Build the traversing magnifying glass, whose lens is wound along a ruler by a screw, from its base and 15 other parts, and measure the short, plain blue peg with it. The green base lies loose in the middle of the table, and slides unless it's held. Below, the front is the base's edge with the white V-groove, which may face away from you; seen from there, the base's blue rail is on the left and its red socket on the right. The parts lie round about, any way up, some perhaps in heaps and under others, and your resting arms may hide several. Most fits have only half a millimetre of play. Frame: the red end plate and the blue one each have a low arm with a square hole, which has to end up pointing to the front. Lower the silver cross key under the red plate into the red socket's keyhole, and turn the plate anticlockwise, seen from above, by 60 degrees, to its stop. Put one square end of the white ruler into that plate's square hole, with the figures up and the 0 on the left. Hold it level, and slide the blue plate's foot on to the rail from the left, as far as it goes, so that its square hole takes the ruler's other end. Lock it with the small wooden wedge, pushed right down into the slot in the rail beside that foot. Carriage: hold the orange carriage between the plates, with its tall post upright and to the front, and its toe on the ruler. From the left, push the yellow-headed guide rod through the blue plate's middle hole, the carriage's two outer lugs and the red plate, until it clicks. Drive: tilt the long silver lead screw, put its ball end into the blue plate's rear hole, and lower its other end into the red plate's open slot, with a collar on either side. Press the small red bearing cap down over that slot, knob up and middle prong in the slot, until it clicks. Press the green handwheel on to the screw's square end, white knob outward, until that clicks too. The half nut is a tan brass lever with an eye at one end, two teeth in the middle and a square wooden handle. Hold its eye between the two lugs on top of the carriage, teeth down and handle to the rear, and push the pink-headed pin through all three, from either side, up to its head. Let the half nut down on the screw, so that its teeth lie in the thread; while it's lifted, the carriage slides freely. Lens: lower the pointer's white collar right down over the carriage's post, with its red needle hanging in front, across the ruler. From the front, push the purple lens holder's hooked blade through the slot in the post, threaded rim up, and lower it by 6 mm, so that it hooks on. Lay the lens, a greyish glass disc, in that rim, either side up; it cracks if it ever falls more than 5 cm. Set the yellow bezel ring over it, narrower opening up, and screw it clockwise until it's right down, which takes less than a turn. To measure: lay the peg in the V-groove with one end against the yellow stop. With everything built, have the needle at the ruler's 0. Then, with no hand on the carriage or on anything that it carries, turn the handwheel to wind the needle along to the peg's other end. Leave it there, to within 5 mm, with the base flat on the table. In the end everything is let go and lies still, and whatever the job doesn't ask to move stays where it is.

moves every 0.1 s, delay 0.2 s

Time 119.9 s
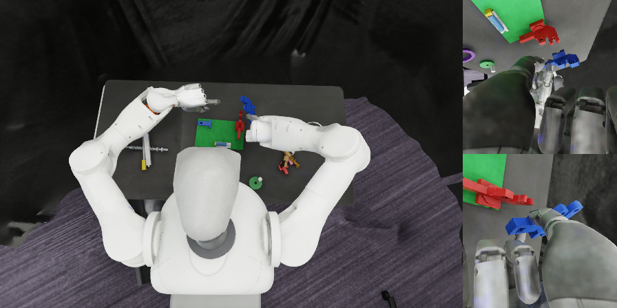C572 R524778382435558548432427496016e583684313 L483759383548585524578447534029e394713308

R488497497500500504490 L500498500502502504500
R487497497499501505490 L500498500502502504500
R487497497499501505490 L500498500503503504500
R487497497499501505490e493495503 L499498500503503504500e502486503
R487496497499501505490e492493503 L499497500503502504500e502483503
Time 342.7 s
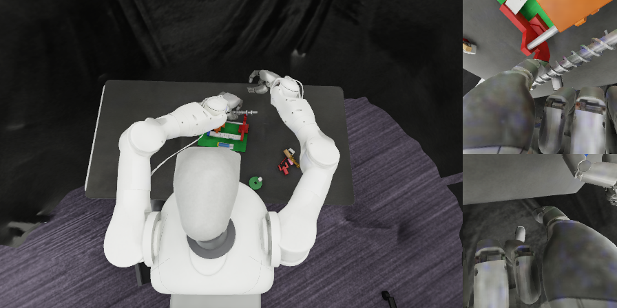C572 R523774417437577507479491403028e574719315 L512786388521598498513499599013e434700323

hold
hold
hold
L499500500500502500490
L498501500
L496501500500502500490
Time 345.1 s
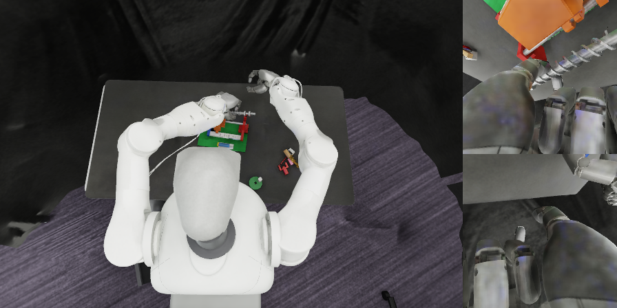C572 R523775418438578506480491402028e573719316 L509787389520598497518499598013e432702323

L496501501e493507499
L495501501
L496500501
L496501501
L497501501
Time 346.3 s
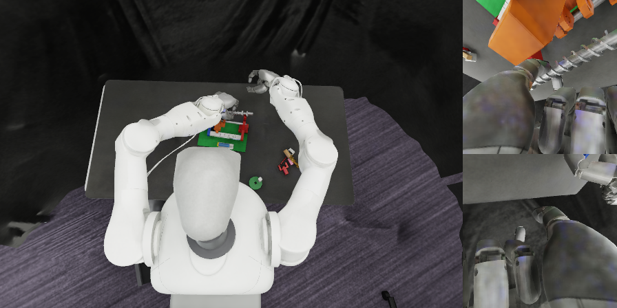C572 R523775418438578506480491402028e573719316 L507788389520598498519499598013e430703323

L500503500501500504490
L500502500
L500502500501500503490
L501503500500500504490
L501502500
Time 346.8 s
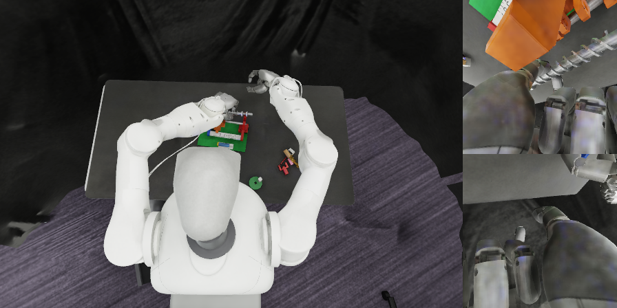C572 R523775418438578506480491402028e573719316 L506789390515599500518497598013e431703323

L501503500501500503490e501506500
L500504500501500504490e502506500
L500504499
L499503498
L499503498
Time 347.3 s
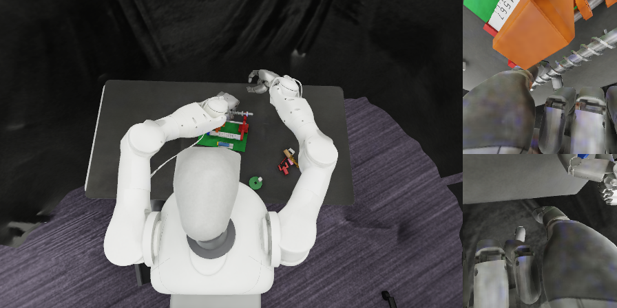C572 R523775418438578506480491402028e573719316 L507790390510600502518497598013e433704323

L499503498
L499503498
L499503498
L499503498
L499503498
L499503498
L499503498
L499503498
L499503498
L499503498
L499503498
L500501497497501499490
L500499496494502498490
L500500497496501498490
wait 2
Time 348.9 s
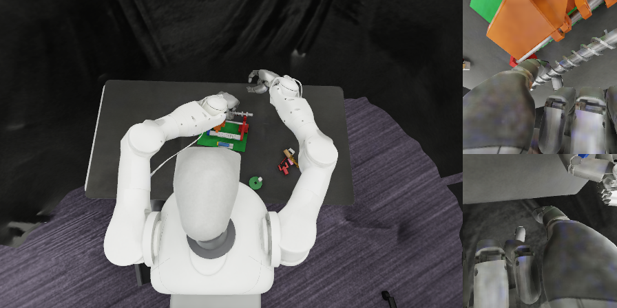C572 R523775418438578506480491402028e573719316 L507790390511599497519501598013e433704323

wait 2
L500500499501500499490
L501500500
L501501501501500500490
L501501501501500501490
L499501500
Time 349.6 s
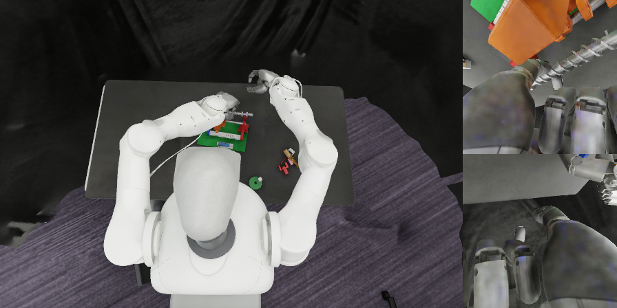C572 R523775418438578506480491402028e573719316 L507790390512599498519500598013e432704323

hold
L499500500
L499500499
L500500499
Le497505499
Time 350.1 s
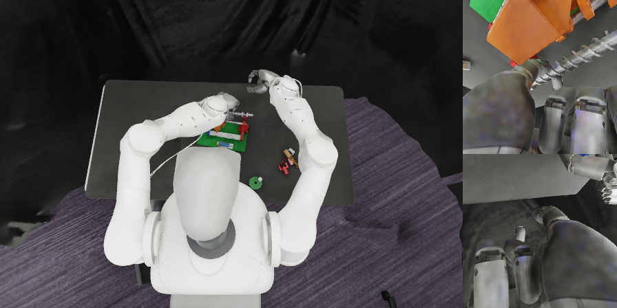C572 R523775418438578506480491402028e573719316 L507790389512599498519500598013e433705323

L501500500501500501490e498506499
hold
L501500501
L500500502
hold
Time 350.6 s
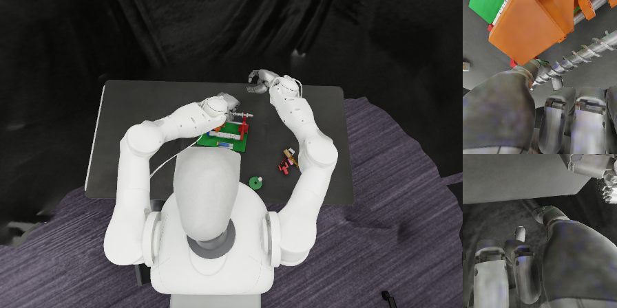C572 R523775418438578506480491402028e573719316 L507790389510599499519499598013e432706323

L499499501
hold
L499500500
hold
L499500500
L500500500500500502490
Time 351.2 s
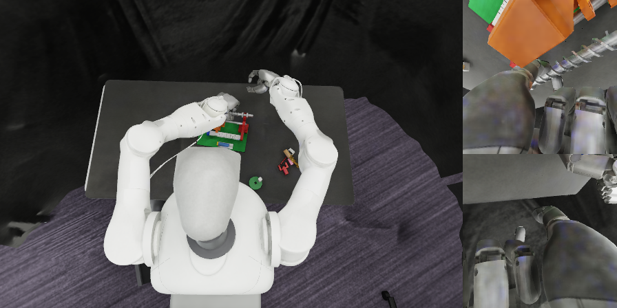C572 R523775418438578506480491402028e573719316 L507790389511599499519499598013e432706323

L500501501500500503490
L500502501501500503490e501506500
L500502501e500506499
hold
hold
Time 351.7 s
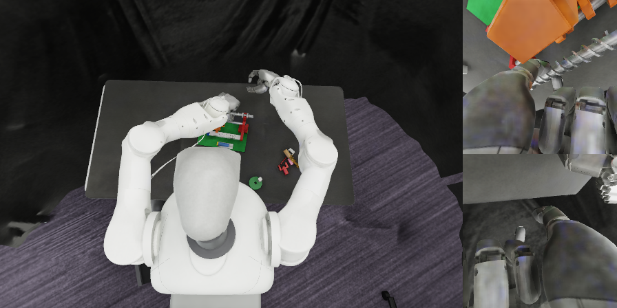C572 R523775418438578506480491402028e573719316 L507791389507600499519500598013e433707323

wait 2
L500501500501500503490
L500503500501500504490
L500503500501500504490
L500503501501499504490
L500503501501500504490
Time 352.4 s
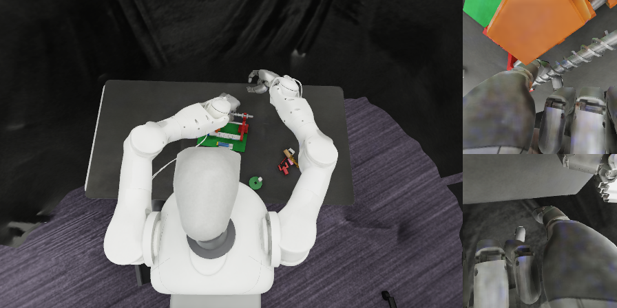C572 R523775418438578506480491402028e573719316 L507792389503600500519499598012e434707323

L500502500501500503490
L500501500
hold
hold
hold
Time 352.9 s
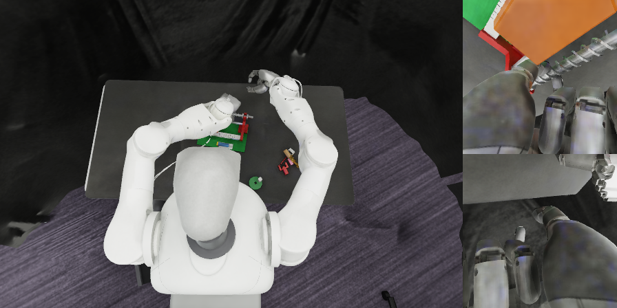C572 R523775418438578506480491402028e573719316 L507793389499600502519499598012e437708323

L500501500500500500522
L500501500500500500522
L500500500500500500516
hold
hold
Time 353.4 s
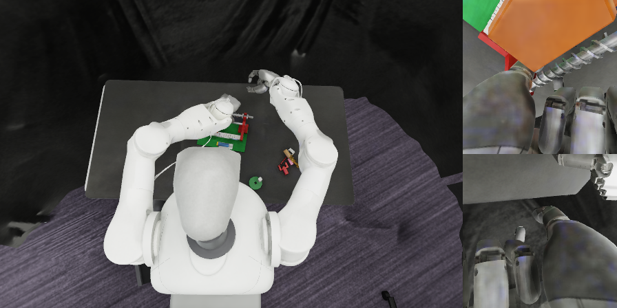C572 R523775418438578506480491402028e574719315 L507794389498600501519499598028e437708323

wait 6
R503499494498502502500
R506498489496505504500
R508498488495506505500
R507498488495505506500
R506499492497503504500
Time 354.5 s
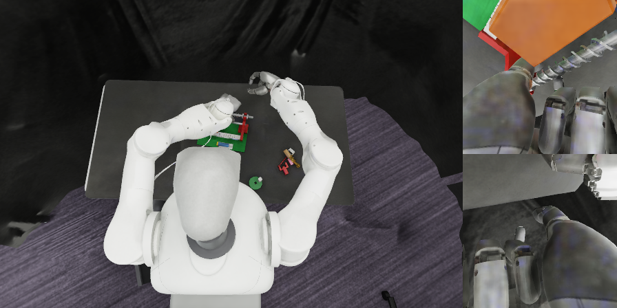C572 R523774415435576506476487404028e578719313 L507793389498600501519499598029e437708323

R506500492497504504500
R506499489496505505500
R508499488495505505500
R508498488495505505500
R506499491497504504500 Le497506499
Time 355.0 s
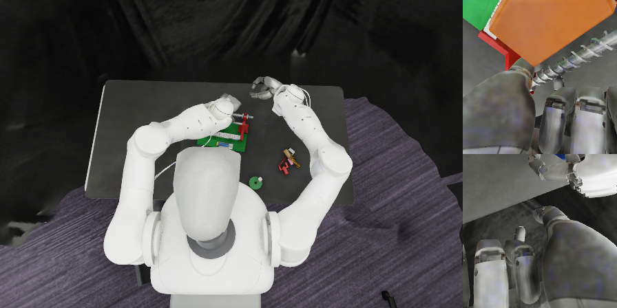C572 R526773409428569506470477407028e585720308 L507793389498600501519499598029e437708323

R506499491497504504500 Le497507499
R507499489495505505500 L499502499
R508499488495506505500 L499501500
R507499488495506505500
R505500493497503503500
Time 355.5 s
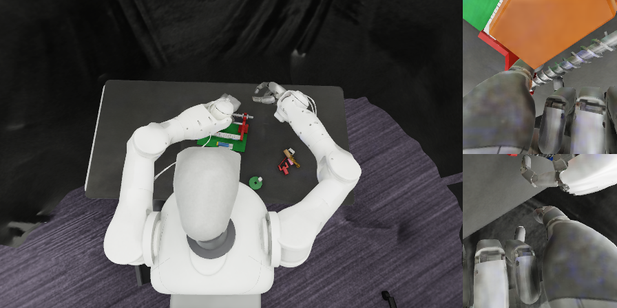C572 R529772403423563507465467412028e590720303 L507794389498600501519499598029e436709323

R505500493496504503500
R506500489494506504500
R508501487494507504500
R506501490495506504500
R506501490494506504500
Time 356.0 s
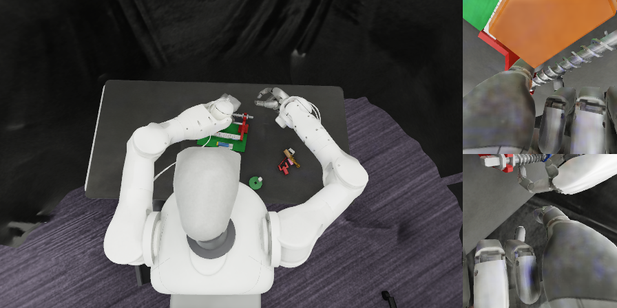C572 R532772398419557510460457419028e595720298 L507794389498600502519499598029e436709323

R507501488492507504500
R507502488492508504500
R505502493495505502500e506491497
R505502492495505502500e506490497 Le498506499
R506500490493507504500 Le497506499
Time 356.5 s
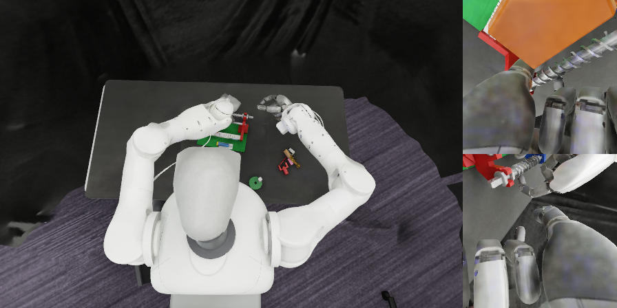C572 R534772392416552513455444430028e599719293 L507794389498600502519499598029e436710323

R507502488491508504500
R505501492495505502500
R505502492495505502500
R506502489493507504500
R507502488492508504500e507488495
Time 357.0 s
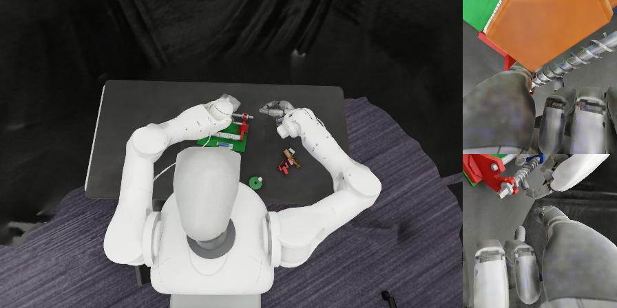C572 R537773388414549517451434442028e602716290 L507794389498600501519499598029e435711322

R505501493495505502500e504488499
R505500494495505502500
R506502489492508503500
R507503488492509503500
R507503488491509504500
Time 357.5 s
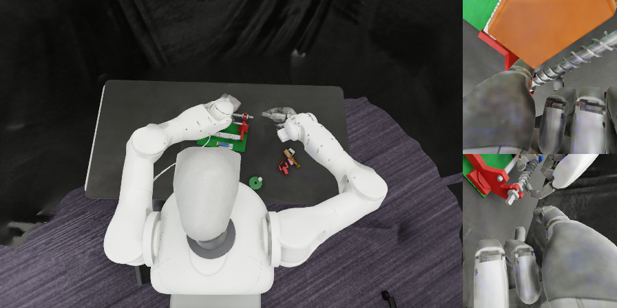C572 R539774383414546521450425457028e605712287 L507794389498600502519499598029e435711322

R507503488490510504500e505489496
R506502490492508503500e504487498
R506501491492508502500 Le498506499
R506503489490510503500 Le498506499
R505503490492508503500
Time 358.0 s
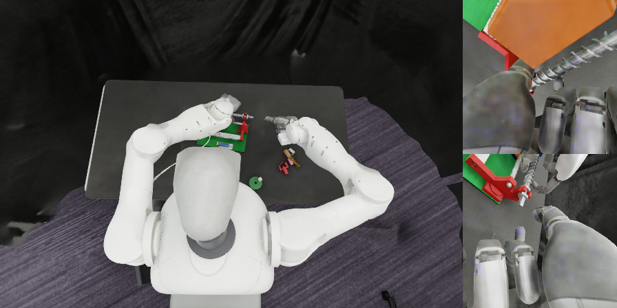C572 R543775377415544528450416479028e607709284 L507793389498600502519499598029e435711322

R505503490492508503500
R506503489491510503500e503490497
R506502490492509502500e502489499
R506501491492508502500
R506503489490509503500
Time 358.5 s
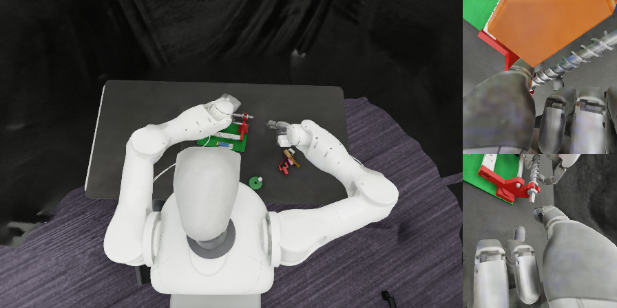C572 R545777371417544536454411501028e608706282 L507793389499600502519499598029e434712322

R505503491492508503500
R505502491493509503500
R506503488491510503500
R506503490492508502500
R505502491492509503500
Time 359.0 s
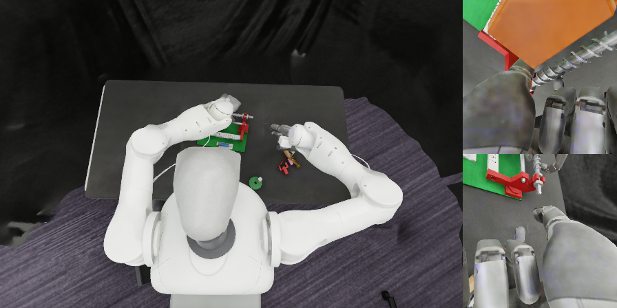C572 R548778366421545542461411523028e609703280 L507794389498600502519499598029e434712322

R506503489490511504500
R505503492492508503500
R503502495495506502500 L500494500
R503502494495506502500 L501488500
R504502494495506502500 L501485500e494497500
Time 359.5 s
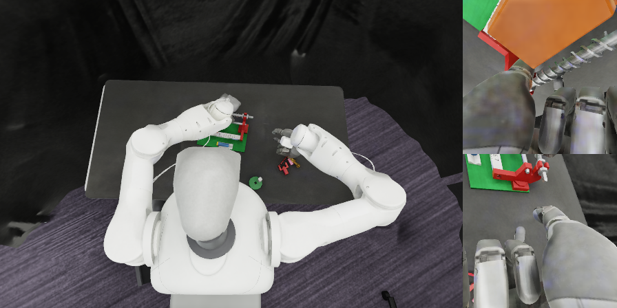C572 R551780361425547548472413541028e610700279 L507793389498600501519499598029e434712322

R503502494495506502500 L500485500e494498500
R503502495496505501500 L499488500
R502502496497504501500e500493501 L496489500500499498500
R502501496497504501500e499492502 L493489499500498497500
R501499498497503501500 L491489499500497496500
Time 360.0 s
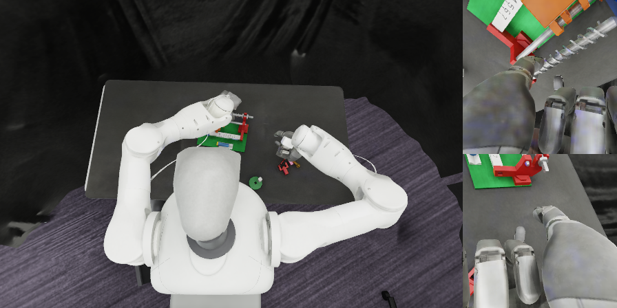C572 R553781358429548551480416551028e611700278 L507786389499600501519499598029e431710322

R502501497497503501500 L491489499500497495500
R502502496497504502500 L491489499500497496500
R502502496497504502500 L491489499500497496500
R502501497497503501500 L492489499501498496500
R502501497497503501500 L491489499501498496500
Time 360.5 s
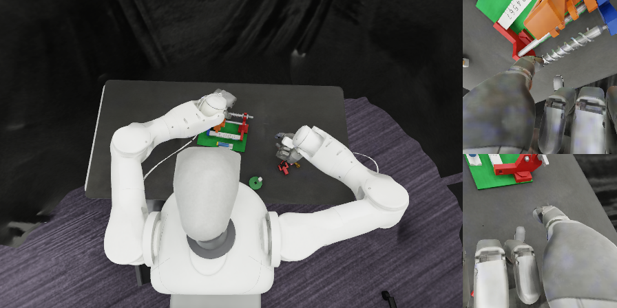C572 R553782356431549553485419557028e611698278 L502781388506600501514498599029e423708322

R502501496497504501500e499493502 L491489499500497496500e488489497
R502502496497504501500e499492502 L491489499500497495500e488487497
R501500498498503501500 L492488499500497495500
R502501497497504501500 L491489498500497496500
R502501497497504501500 L491489499501498496500
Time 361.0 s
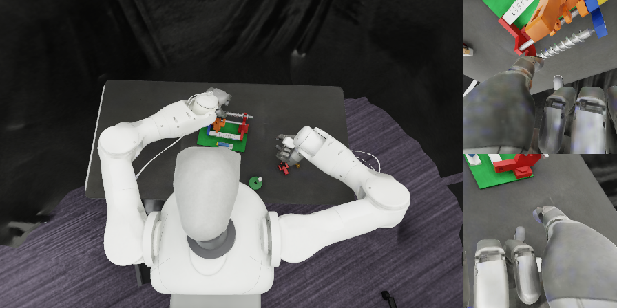C572 R554783354433551555491422562028e611696278 L498775388514599502509497600029e415704320

R502501496497503501500 L491489499500498496500
R502502496497503501500 L492488499500497496500
R502502496497504502500 L492489499500497496500e490488496
R502501497497504502500e499494501 L491490499500497495500e489487495
R502501496497504501500e499493502 L490489498501497495500
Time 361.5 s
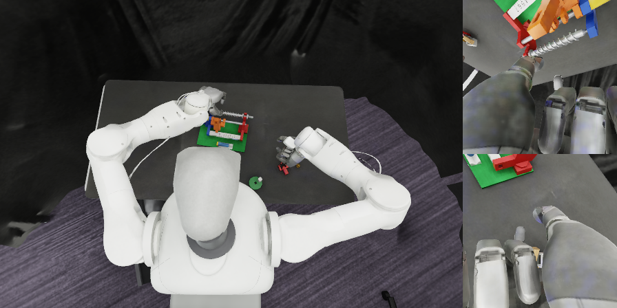C572 R555784353436552556497425566028e611696277 L493769387521598503504496600029e408702318

R502500497497504501500 L490490498500497495500
R502502496496504501500 L490490499500497495500
R502502496496504501500 L490490498501497495500
R502501496497504502500 L490490498500497495500e490489493
R503501496497504502500 L490490499500497496500e492487494
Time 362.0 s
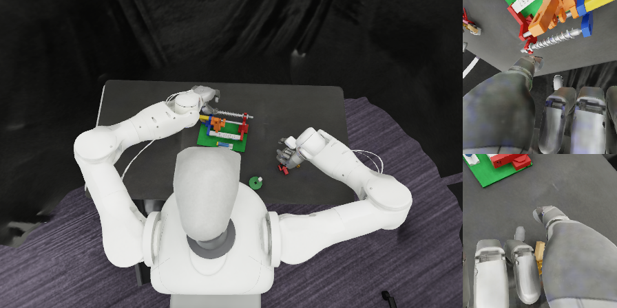C572 R556784350439554558504429571028e611695277 L488763386530595504498496600030e402699314

R503502496496505501500e499495501 L489493499501497495500
R503502495495506502500e499494502 L487497498500496493500
R502501496496505502500 L487498497500496493500
R502502495496505502500 L487497497500496494500e488495490
R503503494495506502500 L486497497500496494500e489494490
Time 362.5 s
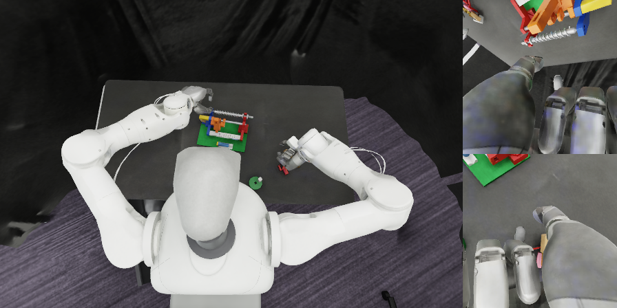C572 R558785348442556559513435575028e611694276 L482760386539592507491497600030e395697310

R502502497497504501500 L492497499501498496500
R502501497498503501500 L492500499500497496500
R503502495496505502500 L489501497500496494500
R503503494495506502500e500495501 L486502497501496493500
R503503495496506502500e499494501 L486502497501496493500e490499490
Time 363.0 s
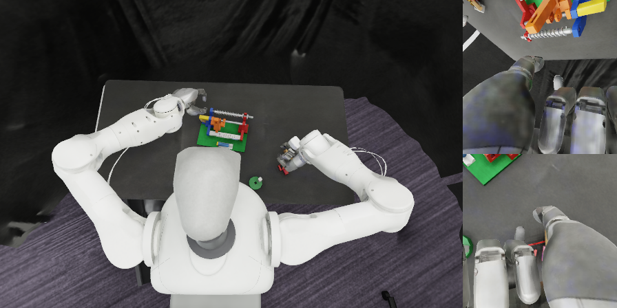C572 R559786346445558560522441577028e611694275 L476759385547588509485498599030e390696306

R503501496496505502500 L486501497500496493500e491497491
R502501497497503501500 L492500499500498496500
R501502497498504501500 L492501499500498496500
R502503495497505502500 L489501498500497494500
R503503495496506503500 L487501497500496494500
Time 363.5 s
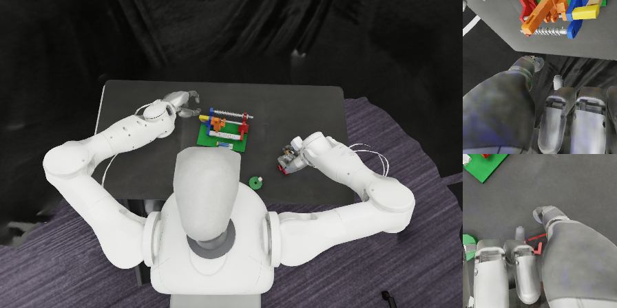C572 R560788343449560561531447579028e612693275 L470760384555582513478499598030e384697301

R503503495496506502500 L487501497501495494500
R503503494496506502500e500496500 L487501498501496493500
R501502496497504502500e499495502 L492501499500498496500
R501501498498503501500 L492501499500497496500
R502503496497505502500 L488501497500496494500
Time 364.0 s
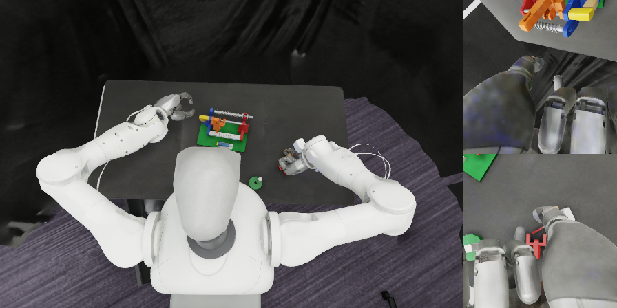C572 R561789340452562562542454578028e612693273 L464760383563576517472502596030e380700296

R503503495496506502500 L486501497500496493500
R503503495496506502500 L487501498500496493500
R503504495496506503500 L487501497500496494500
R502503497498504502500 L492500498501498496500
R501502497498504501500 L492501499501498496500
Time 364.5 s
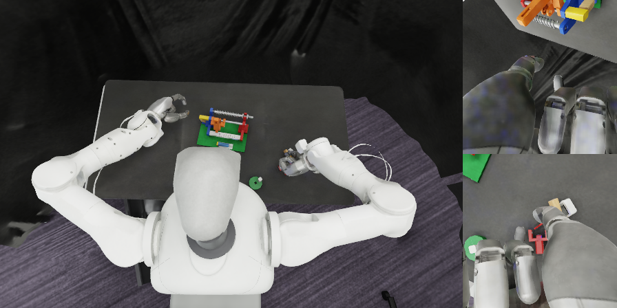C572 R562791338456564563551460576028e612693272 L457761382570569521466506594030e376702291

R501502496497505502500e499495502 L489501498500496494500
R502503495497505502500e499494502 L488501498500496494500
R502502497498505502500 L489501498500497495500
R502502496497504502500 L490501498500497495500
R502502496497504502500 L491501498501497496500
